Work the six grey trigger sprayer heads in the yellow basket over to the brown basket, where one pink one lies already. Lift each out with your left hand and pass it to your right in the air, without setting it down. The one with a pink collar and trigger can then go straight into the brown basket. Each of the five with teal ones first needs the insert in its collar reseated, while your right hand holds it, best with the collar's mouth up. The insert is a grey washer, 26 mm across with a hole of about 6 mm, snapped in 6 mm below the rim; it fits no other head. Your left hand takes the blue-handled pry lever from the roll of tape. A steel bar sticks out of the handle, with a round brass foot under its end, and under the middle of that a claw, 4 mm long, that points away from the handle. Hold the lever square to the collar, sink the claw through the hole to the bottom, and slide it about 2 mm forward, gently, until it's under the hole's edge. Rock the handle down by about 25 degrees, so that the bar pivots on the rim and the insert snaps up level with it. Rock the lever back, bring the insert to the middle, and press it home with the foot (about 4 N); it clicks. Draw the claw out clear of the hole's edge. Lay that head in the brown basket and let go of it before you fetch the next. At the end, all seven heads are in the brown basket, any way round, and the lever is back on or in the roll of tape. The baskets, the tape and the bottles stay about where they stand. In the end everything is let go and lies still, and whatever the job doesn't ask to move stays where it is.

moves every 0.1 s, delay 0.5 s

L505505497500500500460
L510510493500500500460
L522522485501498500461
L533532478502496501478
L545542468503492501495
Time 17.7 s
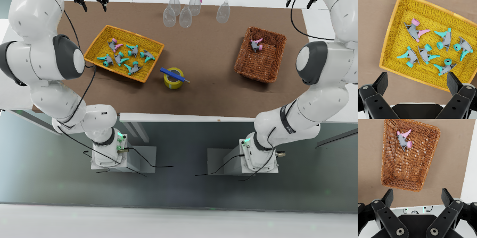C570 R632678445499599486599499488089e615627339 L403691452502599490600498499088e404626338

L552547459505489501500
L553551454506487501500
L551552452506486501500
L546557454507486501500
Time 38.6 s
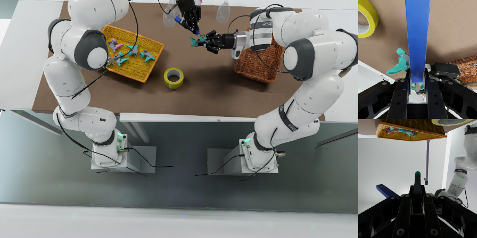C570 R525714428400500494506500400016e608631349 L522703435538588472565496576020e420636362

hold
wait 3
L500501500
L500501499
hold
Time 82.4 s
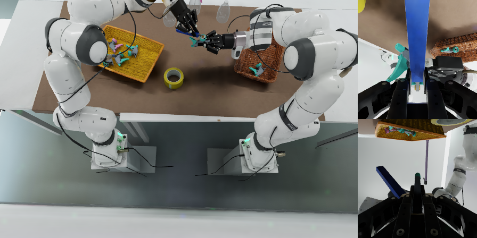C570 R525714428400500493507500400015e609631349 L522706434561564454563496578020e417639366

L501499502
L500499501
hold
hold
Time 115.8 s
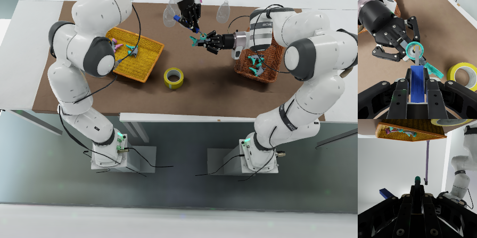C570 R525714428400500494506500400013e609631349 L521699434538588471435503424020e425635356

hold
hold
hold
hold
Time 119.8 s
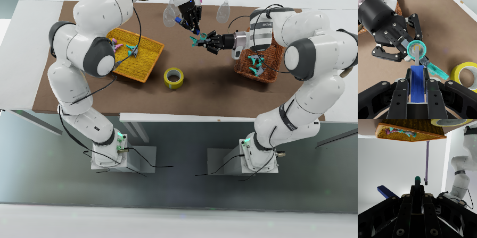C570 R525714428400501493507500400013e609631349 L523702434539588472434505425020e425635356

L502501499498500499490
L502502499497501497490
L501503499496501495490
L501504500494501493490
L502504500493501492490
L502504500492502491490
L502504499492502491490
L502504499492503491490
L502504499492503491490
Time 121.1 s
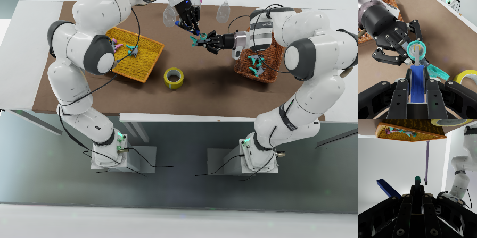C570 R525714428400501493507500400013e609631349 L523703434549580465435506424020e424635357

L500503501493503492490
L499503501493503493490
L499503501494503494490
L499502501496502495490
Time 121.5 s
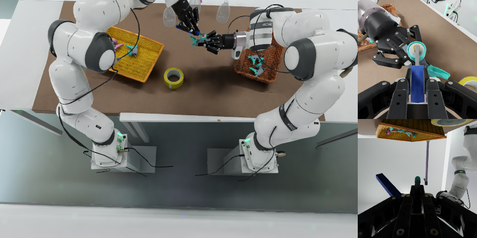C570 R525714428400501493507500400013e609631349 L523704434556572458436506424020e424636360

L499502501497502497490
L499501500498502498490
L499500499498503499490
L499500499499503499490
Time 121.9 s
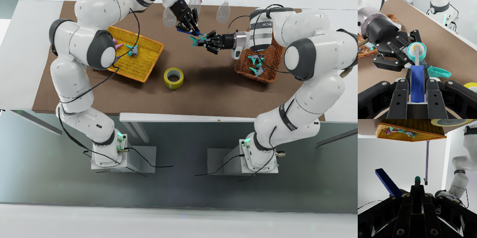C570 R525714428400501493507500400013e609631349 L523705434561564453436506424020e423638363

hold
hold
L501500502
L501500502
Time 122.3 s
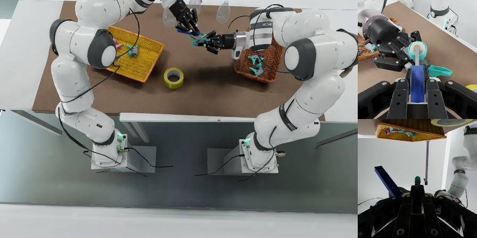C570 R525714428400501493507500400013e609631349 L523705434563561452436506424020e423639364

hold
hold
hold
hold
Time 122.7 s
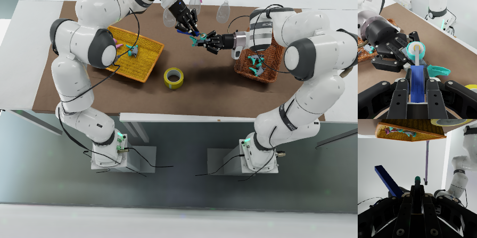C570 R525714428400500493507500400013e609631349 L522705434562560450434506425020e423639364

hold
hold
L499500501
L498500501501499502490
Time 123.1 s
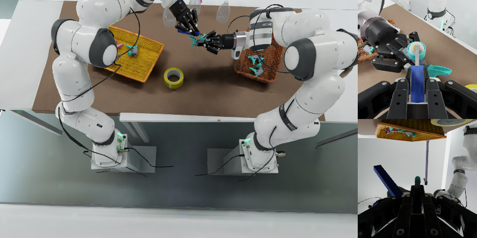C570 R525714428400500493507500400013e609631349 L523705434562560450434506425020e424640365

L497499502503499504490
L497499502505499507490
L496498502508498511490
L497495501510498515490
L496494500512497517490
L496494499513496518490
L495494499513496517490
L495495498513496517490
L495496498512496516490
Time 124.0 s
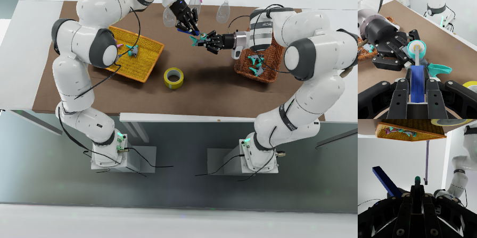C570 R525714428400500493507500400013e609631349 L523705435559564452433506426020e424639365

L496497498512496516490
L496498498510496513490
L497499498508496511490
L496501498506497508490
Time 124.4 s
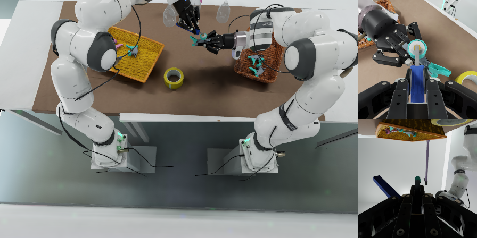C570 R525714428400500493507500400013e609631349 L523703435549578461432506426020e425637361

L495502499504497507490
L495502500503497505490
L496501500503497504490
L496501500502497504490
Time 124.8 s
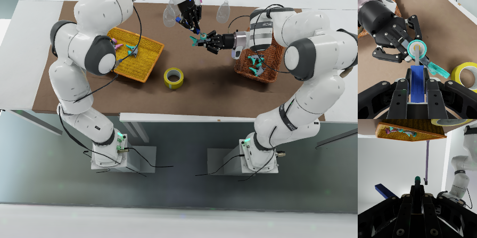C570 R525714428400500493507500400013e609631349 L523702435539587470433505426020e425636357

L496501500502497504490
L497499500502497503490
L497498500
L498498500
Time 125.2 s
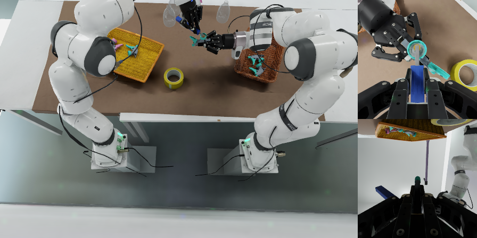C570 R525714428400500493507500400013e609631349 L523702434536589473432505427020e426635356

L498499500
L498499500
L498499500
L498499500
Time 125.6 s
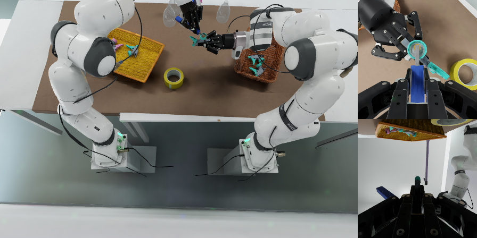C570 R525714428400500493507500400013e609631349 L523702434534590474434504425020e426635356

L498499500
L498499499
L498499498
L498499498
L499499498
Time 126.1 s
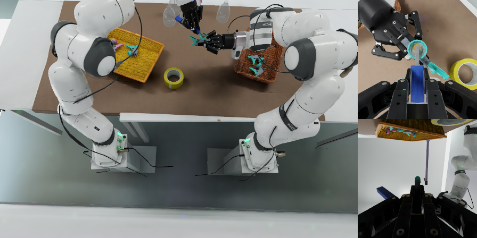C570 R525714428400500493507500400013e609631349 L523701435534591475434504425020e426635356

hold
hold
hold
hold
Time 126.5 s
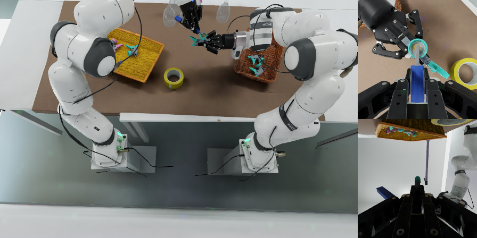C570 R525714428400500493507500400013e609631349 L522701435534591476434504425020e426635355

L500498501499500498490
L500496501498501498490
L500496501498501498490
L501496501498501498490
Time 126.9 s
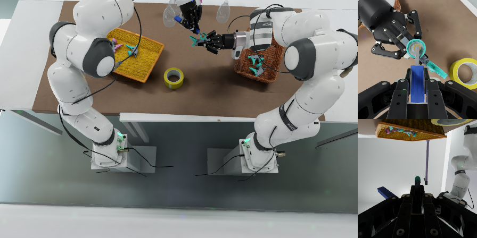C570 R525714428400500493507500400013e609631349 L522701434534591476435504425020e426635355

L501496500498501498490
L501496500498501498490
L501496500498501498490
L501496500498501498490
L501496500498501498490
L501496500498501498490
L501497501
L501499501
L502501501
L503502501
L503502501
L503502501
L502502501
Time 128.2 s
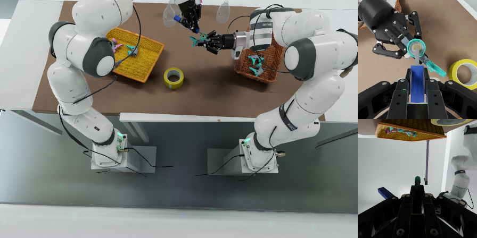C570 R525714428400500493507500400013e609631349 L521700435535590474435504424020e425635355

L502501500
hold
hold
hold
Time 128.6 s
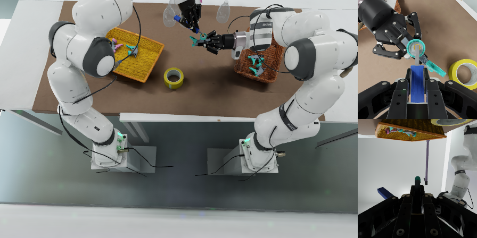C570 R525714428400500493507500400013e609631349 L521700435535590474434504425020e425635355

hold
hold
hold
L498490498
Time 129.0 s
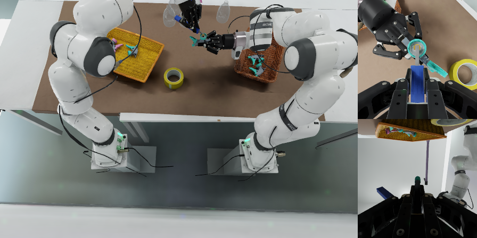C570 R525714428400500493507500400013e609631349 L522700435535590474434504425020e426635356

L498479496
L491473476
L484472458
L476487435
L468504418499497502490
R508501501 L466534417499496503490
R517502502 L467559424500495504490
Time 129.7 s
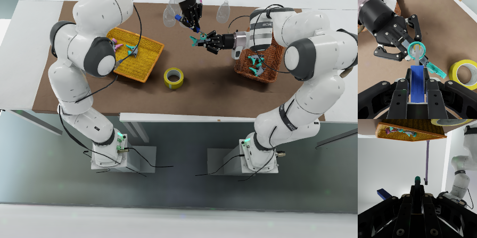C570 R525714428400500494506500400013e609631349 L522698434535590473433504426020e425635355

R538504505 L471579438501495504490
R557505506502499499490 L475590448501495503490
R576504511508498495490 L478592457501497502490
R586502516514498492490 L480591462
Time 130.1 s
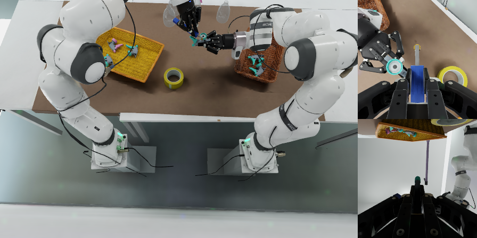C570 R525714428400500494506500400013e609631349 L518693419534589471431503428020e420630346

R585499521523496486490 L482579470
R580496524529494482490 L485568475503499500490
R574496525532491479490 L490552484503499500490
R572498527533489477490 L494541490
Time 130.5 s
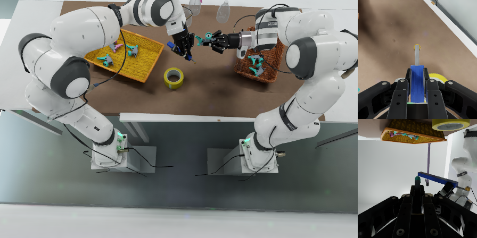C570 R535716430400503495505500400013e611630349 L512714402531590470433499426020e413626334

R572502529533487475490 L497529495
R573504530533485475490 L498521498
R575506530531483475490 L499513498
R577507530530481475490 L499508498
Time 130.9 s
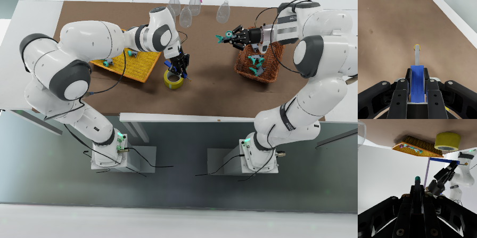C570 R561716436402519497507519402013e616629346 L507738393530590470434498425020e414626333

R578509531528479475490 L499505498
R579511532527477474490 L499504498
R576525532524475474490 L499504498503500499521
R574538532522474474490 L498504497502500499521
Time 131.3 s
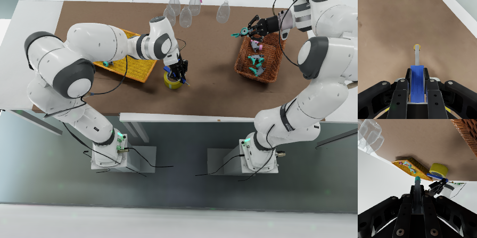C570 R583715444411545498525545414013e618628343 L507747392530591470434497425020e416626335

R564560529517475477490 L498502497501500500521
R556576525513477480490 L497500498501500500512
R543584519508482486490 L496490501
R533585514504486491490 L495481502
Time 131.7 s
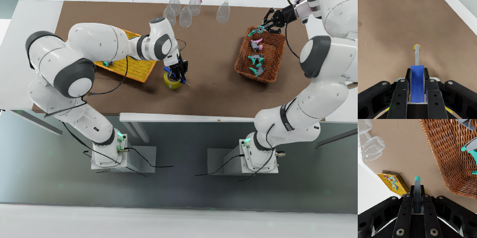C570 R606714451427569501552556436013e620629343 L507747392531591471434498425020e416627336

R525573508500490495490 L486466508
R520562504499492497490 L477454512499499501500
R516545502499494498490 L457455524499494506500
R514533502499494499490 L440461535499489510500
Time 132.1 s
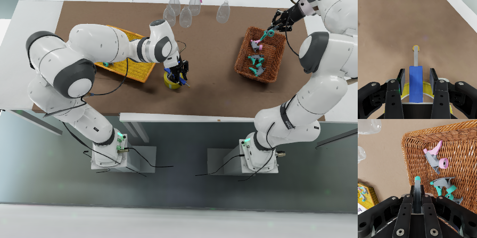C570 R624727458446584504576551459013e621631349 L507749391531591472434499425041e416626335

R511521501499495500490 L430475541498481515507
R509515501500495500490 L427487542498475518507
R508514501500495500528 L428494541498472519506
R507514501499495500528 L429498540499470519500
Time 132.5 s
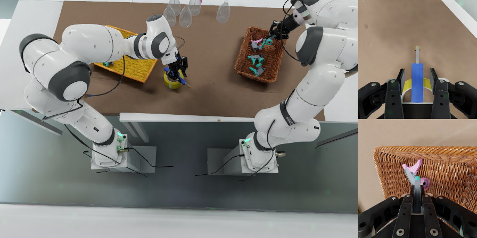C570 R629746461450587503581548465013e623636358 L505741394533590473435501424041e413626332

R507514501499495500528 L429498540499470519500
R507514501499495500517 L428497540500469519500
R510506501499496500500 L427496540501469518500
R513496501 L427495541502468517500
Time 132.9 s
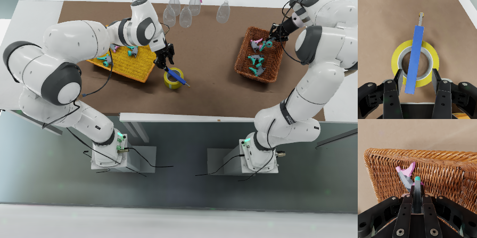C570 R631749461451587502581547465013e624637360 L487734406528594479450496414048e407625327

R516475500 L427498542503468517500
R519456498 L428501543505467516500
R519442497 L431511543505471514500
R517435495 L434521543505474512500
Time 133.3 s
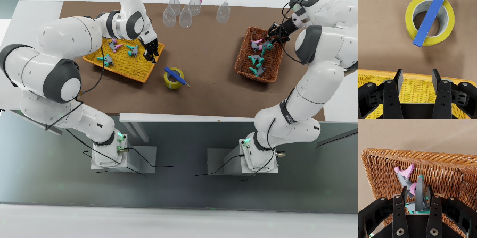C570 R631751461451587502582547467041e624638361 L467734419519597486479491403048e406625327

R512440493 L443532537503482510500
R508449492 L451539532501487508500
R503468492497501499500 L463537524499492506500
R500483492497502499500 L472531519499495506500
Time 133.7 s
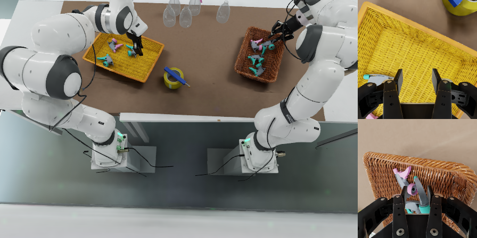C570 R637746463450587501582548469041e626639361 L448734431509599495511494401048e405625328

R498493492496502499500 L480519514499497505500
R498497491496502499500 L486509511500498505500
R498497491496501499500 L488502509500498505500
R498497491496501500500 L489500508500498505500
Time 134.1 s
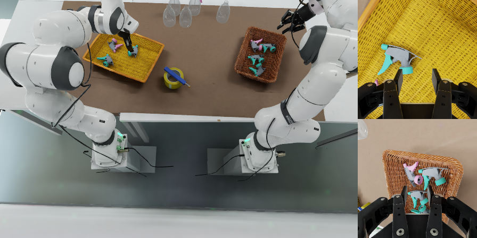C570 R641730463450587502583548471041e626636358 L433741441504600500528499404048e406625334

R497496493497501500500 L489500508500498504500
R498496496 L489500508500498504500
R499496498 L490500507500498504500
R499497499 L494501505499499503500
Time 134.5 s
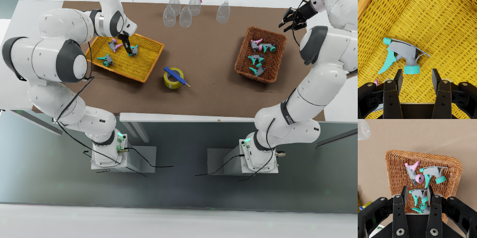C570 R642728463450587502583548471041e626636357 L430748443503600499530498405048e406626339

R499498499 L498502502
L500502500
L501501498
L501500498
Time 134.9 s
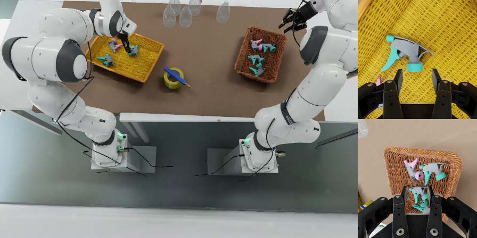C570 R641727461450587500582547468041e626636357 L428747444501600500530500405048e406626339

L501499498
L501499498
L500499498
hold
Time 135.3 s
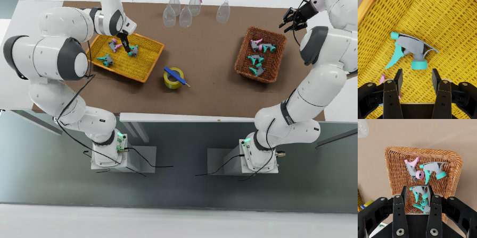C570 R641726461450587500582547468041e626636357 L427748446500600500531500405048e406626341

hold
hold
hold
hold
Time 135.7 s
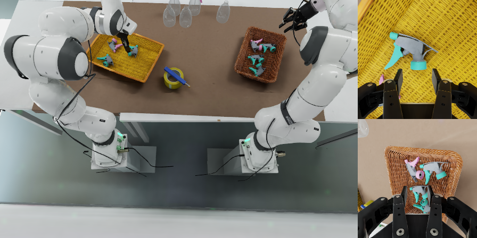C570 R641726461450587500582547468041e626636357 L427748445499600499531499405048e407627341

L500508499
L500517499
L500528498
L500537500
L500537502
L500533503
L500522503
L501512503
L501506503
L500503503
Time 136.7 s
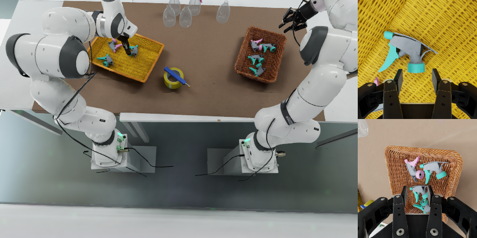C570 R641726461450587500582547468041e626636357 L427754444499600498531498405048e407627344

L500503503
L500503503
L500503502502500499460
L500504500501500500460
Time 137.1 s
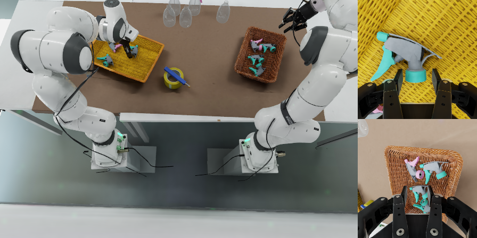C570 R641726461450587499582547468041e626636357 L427760444499600497531498405048e408628348

L500503500500500500460
L500502499500500500469
R492496500 L500502499500500500469
R485492499 L500502499500500500469
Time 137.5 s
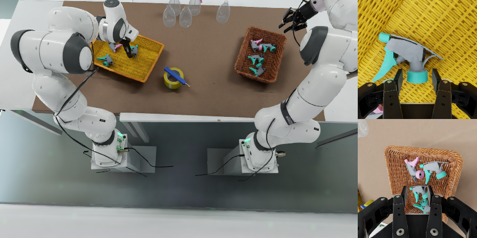C570 R641726461450587499582547468041e626636357 L427760445499600499531499405047e408628348

R467481496500499501500 L500494499
R451472492499498502500 L500485499
R434463488498495504500 L500464499
R423458484497492507500 L500443499
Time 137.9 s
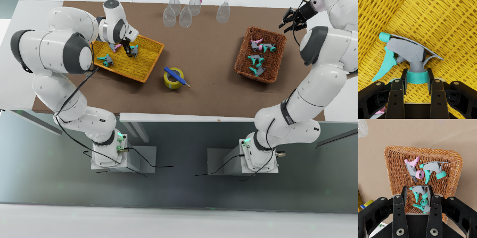C570 R641726461450587499582547468041e626635356 L427760445499600499531500405032e408628348

R418461482496489510500 L504421497500494499490
R417466483495487512500 L509407495501489498490
R416474485495486514500 L521413490502477495490
R416479488494486515500 L533425485503468492490
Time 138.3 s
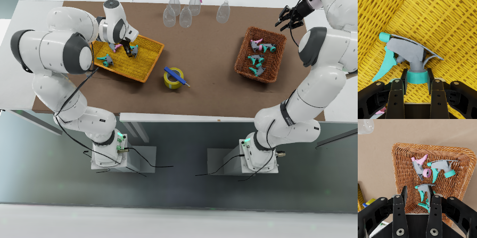C570 R632723461450587498583547470041e624634355 L427760445499600500531500405032e408628347

R415483491495486516500 L546445481503459489490
R415485493495486517500 L554461479502455486490
R415488495495486518500 L558474476500452484490
R415489496495485518500 L559481475500451483490
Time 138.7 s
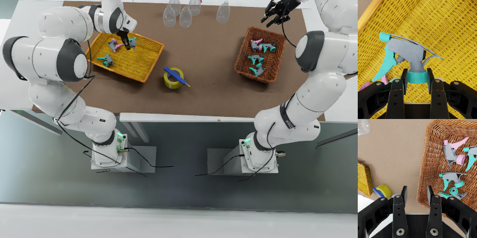C570 R608712456445583488583552480041e619632351 L428742446500600501538501407032e406626338

R415490497496485519500 L558484476499451482490
R415489498496485519500 L558484476499451481490
R415488497497485520500 L557483477498451481490
R416487497497485521500 L557482477497452480490
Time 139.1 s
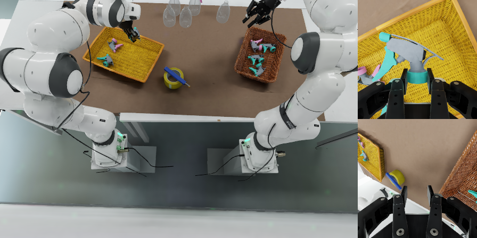C570 R582708451437574476578562488041e615632352 L440726443507600507572500431032e406625327

R416488496497486521500 L557481476495452479490
R416489496497487520500 L557481476494453478490
R418494492498490517500 L559480476494458480490
R419498489498492515500 L561480476494464482490
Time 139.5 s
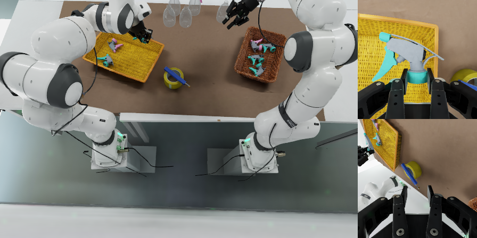C570 R556707448432563464569572495041e612635358 L458723437518598512596486476032e407625321

R431503488499496512500 L559481477496475486490
R441506487500498509500 L554482479497484490490
R458506490501500507500 L544482483498491493490
R470505492501501507500 L536482488499496495490
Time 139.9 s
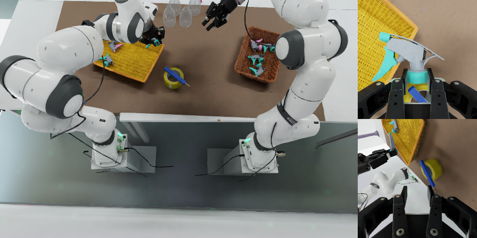C570 R530706444428551453557582501041e607640365 L476721432528594519591468525032e409625316

R483501497500501506500 L523484494499498496490
R491497501500502506500 L514487498499499497490
R495494505500502506500 L508489500
R496493506500502506500 L506490501
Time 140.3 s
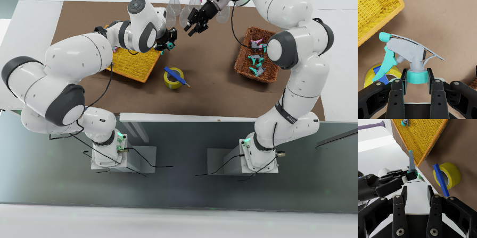C570 R509709438428546447552585504041e601643368 L493719425533592524577460549032e411625314

R496493506500502506500 L506490500
R496493506500502506500 L507490500
R498495505500501505500 L506492499
R499497503500501503500 L505495498
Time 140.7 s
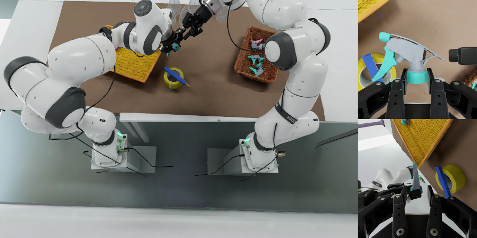C570 R504711435429546447552586504041e600643368 L498717422534591524575458551032e412626313

L503498497
L501500497
hold
hold
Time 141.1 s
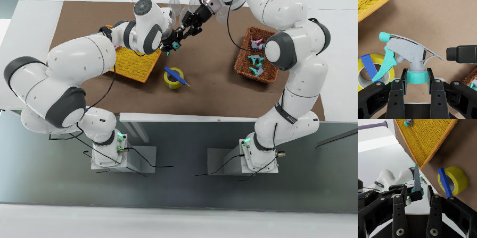C570 R503710436427544448549587504041e600643368 L499715423534590525575457551032e412626313

hold
hold
hold
hold
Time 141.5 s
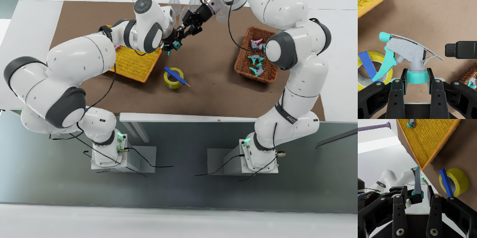C570 R503710436425542448547588503041e600643368 L500714423535590524574457552032e412626313

R495504497
R490507493
R481513486501500498500
R474517481
R472517479
R473516478
R480512483
